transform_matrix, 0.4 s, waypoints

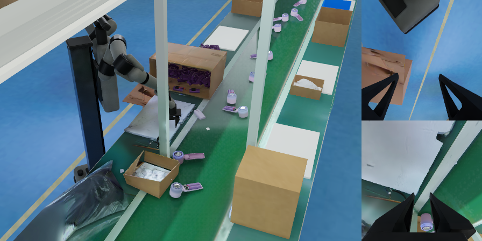R 280 -386 67, 2 -3 -100, 93 -35 3, 35. L 111 421 7, 0 1 -100, -82 57 0, 89. Base. Camera -434 -2118 1449, 33 74 -58, 91 -40 0
right matrix: 0.355 0.935 0.018 0.280 0.935 -0.354 -0.030 -0.386 -0.022 0.028 -0.999 0.067; gripper: 0.035
left matrix: -0.573 -0.820 0.002 0.111 -0.820 0.573 0.008 0.421 -0.008 0.003 -1.000 0.007; gripper: 0.089
base: 0.000 0.000 0.000

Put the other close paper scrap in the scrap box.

right matrix: 0.322 0.947 0.008 0.356 0.947 -0.322 -0.014 -0.367 -0.011 0.013 -1.000 0.053; gripper: 0.036
left matrix: -0.574 -0.819 0.002 0.111 -0.819 0.574 0.008 0.421 -0.008 0.003 -1.000 0.007
